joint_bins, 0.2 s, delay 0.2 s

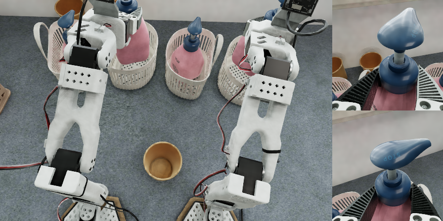R joints 9 -2 -23 45 -90, 309 -193 251, 91 -24 -35, -26 -97 1, 35. L joints 4 1 -25 45 -89, 318 62 247, 93 -15 -35, -16 -99 -1, 35. Camera -13 4 553, 43 -5 -90, 2 -100 6

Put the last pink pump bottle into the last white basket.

128 135 127 121 128 51 128 136 123 123 127 52
